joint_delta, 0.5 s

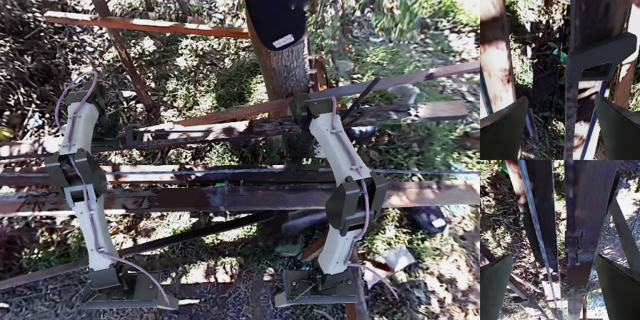R joints 11 109 109 -89 1 105, 350 -205 938, 2 0 -100, -100 5 -2, 86. L joints 11 136 133 -75 -11 -85, 497 400 866, 17 22 -96, 98 9 19, 69. Camera -96 -25 1648, 53 -4 -84, -2 -100 3

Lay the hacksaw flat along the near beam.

R492470488493515470501 L441582598450497443501
